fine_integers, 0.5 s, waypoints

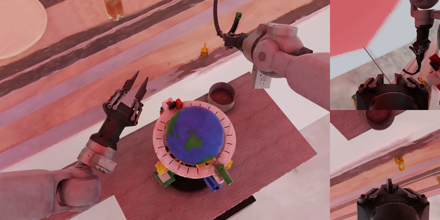R 752 -26 108, 66 34 -67, -30 94 18, 12. L 541 169 160, 92 -31 23, -11 -79 -60, 27. Camera 99 29 882, 45 8 -89, 18 -98 0
75157,-2637,10794,-2727,23168,3689,1201,54125,16945,16045,-15772,8569,-22411,2695

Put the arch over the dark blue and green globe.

71285,291,16620,1951,24980,7154,0,54608,16802,16343,-15716,8527,-22429,2726
